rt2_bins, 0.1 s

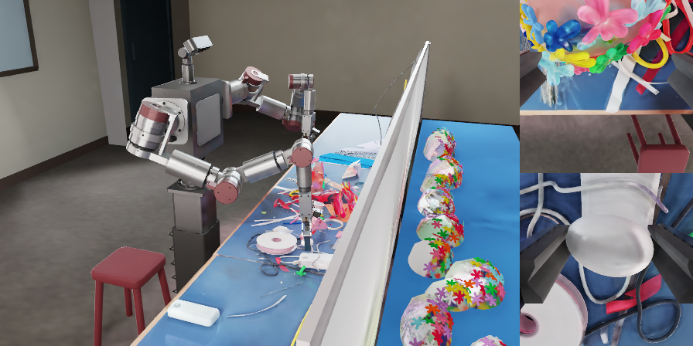R 494 -211 79, 8 3 -100, 23 -97 -1, 55. L 315 459 180, -1 -1 -100, -2 -100 1, 82. Camera 842 -1681 888, -32 88 -34, 94 34 0

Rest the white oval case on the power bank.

0 128 127 128 127 129 129 138 128 128 128 128 128 128 2
